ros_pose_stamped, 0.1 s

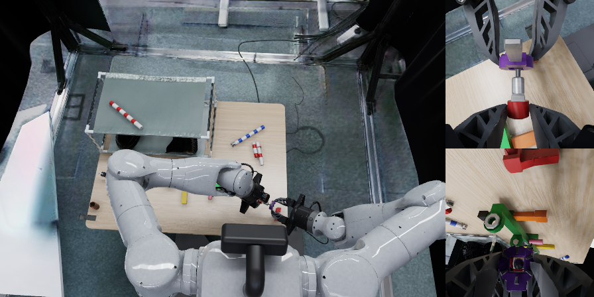R 252 -120 117, 40 72 -57, -91 39 -15, 34. L 274 -66 113, -3 -42 -91, -91 40 -15, 21. Camera -23 53 1304, 38 2 -92, 5 -100 0
right_pose: {position: {x: 0.2524, y: -0.1195, z: 0.1174}, orientation: {x: -0.517, y: 0.720, z: 0.197, w: 0.419}}
right_gripper: {position: 0.0337}
left_pose: {position: {x: 0.2739, y: -0.0663, z: 0.1133}, orientation: {x: 0.522, y: -0.826, z: 0.172, w: 0.128}}
left_gripper: {position: 0.0205}

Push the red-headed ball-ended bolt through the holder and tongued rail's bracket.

right_pose: {position: {x: 0.2528, y: -0.1156, z: 0.1164}, orientation: {x: -0.517, y: 0.720, z: 0.198, w: 0.418}}
right_gripper: {position: 0.0208}
left_pose: {position: {x: 0.2738, y: -0.0664, z: 0.1133}, orientation: {x: 0.522, y: -0.826, z: 0.172, w: 0.129}}
left_gripper: {position: 0.0067}
